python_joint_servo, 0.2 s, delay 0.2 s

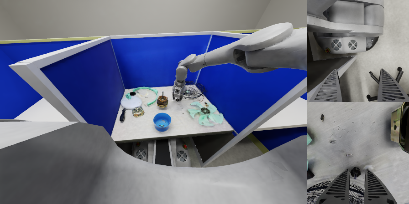R joints 12 -18 -127 -61 -9 22 51, 409 -139 25, 28 -8 -96, 32 95 1, 47. L joints 166 21 -10 -155 73 15 -65, -179 279 -78, 16 0 -99, -99 0 -16, 119. Base. Head 4 42. Camera -241 28 556, 75 7 -66, 6 -100 -3
right.servo_j([0.211, -0.319, -2.211, -1.072, -0.158, 0.378, 0.890])
right.gripper.move(0.047)
left.servo_j([2.890, 0.359, -0.168, -2.714, 1.273, 0.256, -1.128])
left.gripper.move(0.119)
base.move(0.000, 0.000, 0.000)
head.move(0.075, 0.731)

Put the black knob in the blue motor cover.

right.servo_j([0.209, -0.311, -2.211, -1.062, -0.158, 0.379, 0.893])
right.gripper.move(0.041)
